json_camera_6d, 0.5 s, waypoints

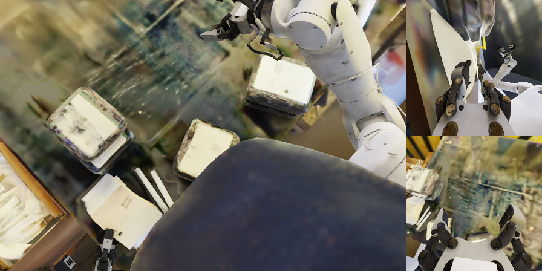R 23 -272 748, -74 -24 63, 46 -86 22, 121. L -248 256 875, 10 -97 20, 16 -18 -97, 14. Camera 979, 0 -23 -97
{"right": {"position": [0.023, -0.272, 0.748], "rotation": [-0.486, -0.455, -0.746, 0.462, -0.858, 0.223], "gripper": 0.121}, "left": {"position": [-0.248, 0.256, 0.875], "rotation": [-0.981, -0.133, -0.139, 0.162, -0.178, -0.971], "gripper": 0.014}}

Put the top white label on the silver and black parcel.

{"right": {"position": [0.023, -0.272, 0.748], "rotation": [-0.486, -0.455, -0.746, 0.462, -0.858, 0.223], "gripper": 0.121}, "left": {"position": [-0.248, 0.251, 0.861], "rotation": [-0.982, -0.133, -0.137, 0.160, -0.179, -0.971], "gripper": 0.000}}
